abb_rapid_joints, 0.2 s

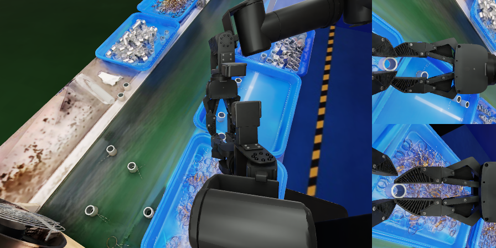R joints -10 -58 32 -108 -7 -2 77, 281 -141 95, -30 64 -71, 90 43 0, 39. L joints -26 27 -61 -132 55 68 26, 273 -125 115, 30 -64 -70, -90 -43 0, 24. Camera 282 142 596, 18 -49 -85, -94 -34 0
T_ROB_R: MoveAbsJ [-9.9,-57.5,32.0,-107.8,-7.1,-2.0,76.7], vmax, fine, tool0;
T_ROB_R: g_MoveTo 38.7;
T_ROB_L: MoveAbsJ [-26.4,27.4,-61.3,-131.9,55.0,68.2,25.6], vmax, fine, tool0;
T_ROB_L: g_MoveTo 24.0;

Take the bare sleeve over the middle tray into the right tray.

T_ROB_R: MoveAbsJ [-9.8,-57.4,32.1,-108.0,-7.0,-1.9,76.6], vmax, fine, tool0;
T_ROB_R: g_MoveTo 37.1;
T_ROB_L: g_MoveTo 13.5;
